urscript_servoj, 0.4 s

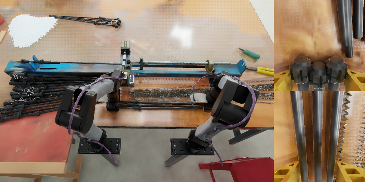R joints -26 92 48 -48 -4 -117, 219 -328 13, 0 8 -100, 100 1 0, 39. L joints -18 86 44 -46 -4 -108, 222 174 18, 5 7 -100, 100 1 5, 57. Camera -173 40 854, 50 1 -87, 1 -100 0
servoj([-0.4615, 1.6008, 0.8421, -0.8459, -0.0717, -2.0439]) # right
rq_move(148) # right
servoj([-0.3067, 1.4966, 0.7612, -0.8099, -0.0781, -1.8877]) # left
rq_move(99) # left

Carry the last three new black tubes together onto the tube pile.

servoj([-0.4623, 1.6113, 0.8264, -0.8188, -0.0525, -2.0353]) # right
rq_move(151) # right
servoj([-0.3018, 1.5348, 0.7379, -0.7815, -0.0659, -1.8812]) # left
rq_move(108) # left
